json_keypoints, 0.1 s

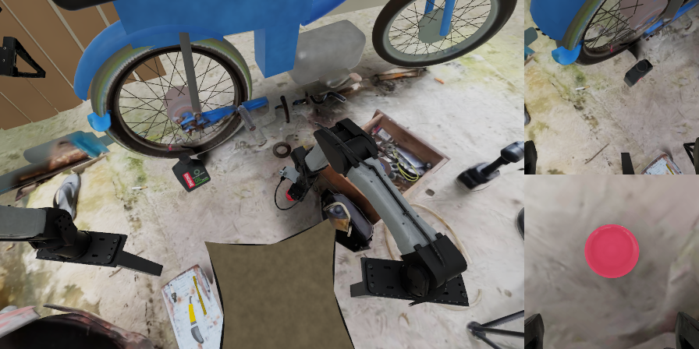R 362 -163 103, 5 15 -99, 90 -44 -2, 81. L 272 443 749, 48 1 -88, -2 -100 -2, 98. Camera -85 -106 1034, 48 10 -87, 11 -99 -6
{"right": {"points": [355.2, -181.7, 221.5, 316.2, -140.9, 104.1, 407.3, -185.5, 102.1]}, "left": {"points": [214.3, 441.8, 853.7, 270.9, 383.7, 747.4, 273.1, 501.9, 749.7]}}

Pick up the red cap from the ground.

{"right": {"points": [356.9, -173.5, 211.0, 319.9, -132.2, 93.2, 411.4, -175.1, 92.8]}, "left": {"points": [214.3, 441.8, 853.8, 270.9, 383.7, 747.4, 273.1, 501.9, 749.7]}}
